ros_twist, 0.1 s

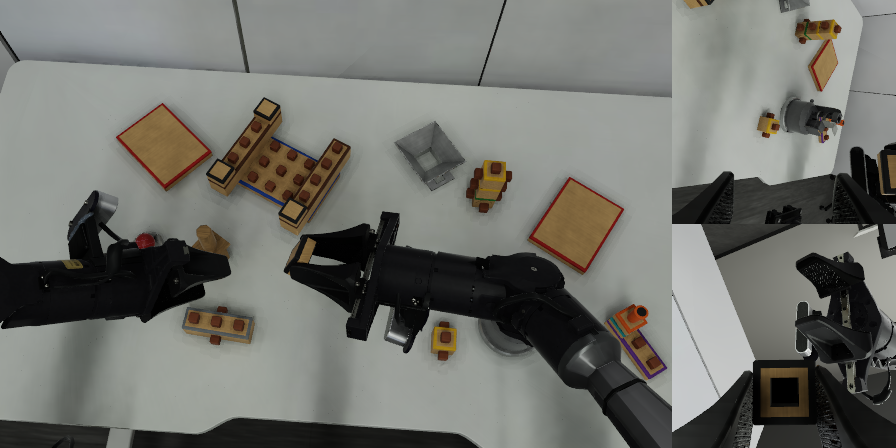R 264 36 308, 14 98 -14, -93 18 32, 31. L 246 145 275, 36 -71 -60, 18 -58 79, 51. Camera 28 -14 943, 40 4 -92, 9 -100 0

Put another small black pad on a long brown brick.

right_twist: {linear: {x: -0.024, y: -0.007, z: -0.035}, angular: {x: -0.07, y: 0.04, z: 0.05}}
right_gripper: {position: 0.000}
left_twist: {linear: {x: 0.004, y: -0.038, z: 0.023}, angular: {x: -0.20, y: 0.11, z: 0.01}}
left_gripper: {position: 0.052}
